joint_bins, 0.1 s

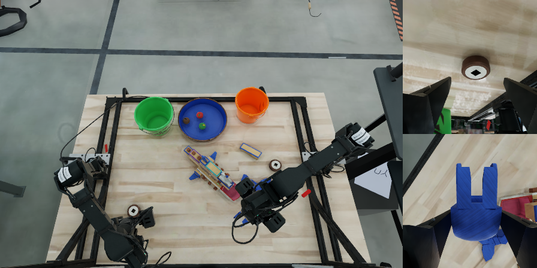R joints 31 94 73 -54 -2 -6, -180 -160 137, -16 21 -96, 80 60 0, 60. L joints -55 114 76 -79 -10 18, -184 293 57, 48 12 -87, -24 97 0, 72. Camera -297 9 1021, 43 1 -90, -1 -100 -2

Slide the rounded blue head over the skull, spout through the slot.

129 128 126 129 132 142 141 128 128 128 128 128 128 230
